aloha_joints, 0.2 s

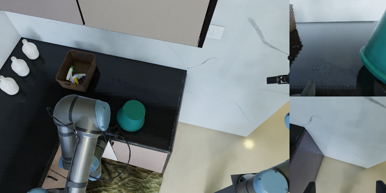R joints -73 -55 -111 -77 83 15, 382 -549 439, 48 -1 -88, -1 -100 0, 88. L joints -109 -153 -142 93 91 0, 432 208 23, 89 -29 -35, -31 -95 0, 87. Camera -101 50 1274, 47 -3 -88, -7 -100 0
[-1.894, -2.670, -2.481, 1.625, 1.593, -0.006, 0.99, -1.276, -0.965, -1.940, -1.350, 1.445, 0.269, 1.00]

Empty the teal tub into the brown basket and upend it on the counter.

[-1.874, -2.702, -2.515, 1.687, 1.575, 0.002, 1.00, -1.276, -0.965, -1.940, -1.350, 1.445, 0.269, 1.00]
